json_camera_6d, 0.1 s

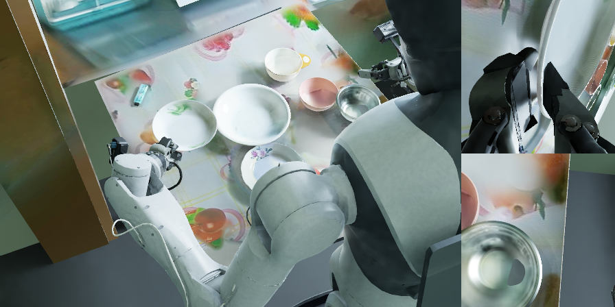R 383 -233 1469, -41 -24 88, 86 -41 29, 121. L -141 -14 1379, 26 -29 92, 20 -91 -35, 3. Camera 1242, 0 -55 -83
{"right": {"position": [0.383, -0.233, 1.469], "rotation": [-0.296, -0.878, -0.376, 0.864, -0.414, 0.287], "gripper": 0.121}, "left": {"position": [-0.141, -0.014, 1.379], "rotation": [-0.943, -0.280, 0.181, 0.205, -0.915, -0.349], "gripper": 0.003}}

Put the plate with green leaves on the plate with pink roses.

{"right": {"position": [0.383, -0.233, 1.469], "rotation": [-0.296, -0.878, -0.376, 0.864, -0.414, 0.287], "gripper": 0.121}, "left": {"position": [-0.087, -0.002, 1.352], "rotation": [-0.930, -0.308, 0.201, 0.224, -0.908, -0.355], "gripper": 0.000}}
